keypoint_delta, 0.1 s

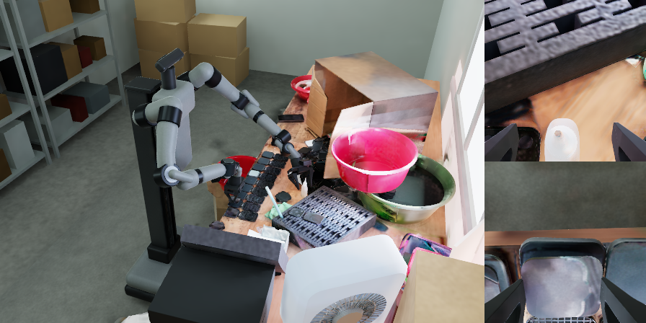R -35 1239 1516, -1 100 0, 34 0 94, 47. L 287 1208 1564, 26 64 -72, -94 0 -34, 60. Camera 1272, 0 56 83, 100 0 0

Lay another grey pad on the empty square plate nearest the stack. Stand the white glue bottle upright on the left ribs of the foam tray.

R501504500506500505503499497 L500508498496497497504499501
